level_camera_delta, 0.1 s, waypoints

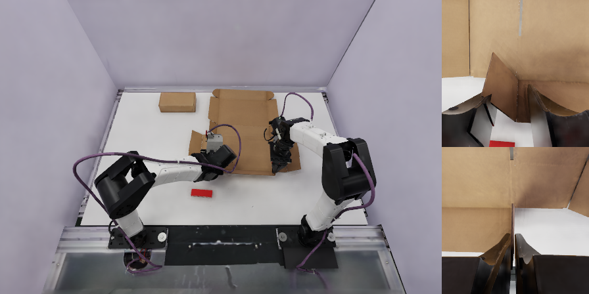R 232 803 372, -2 100 0, 100 2 -7, 2. L -30 811 387, 0 75 66, 100 2 -1, 39. Camera 853, 1 86 51, 100 -1 0

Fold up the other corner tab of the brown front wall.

R500500500500500500498 L507493506499502498485
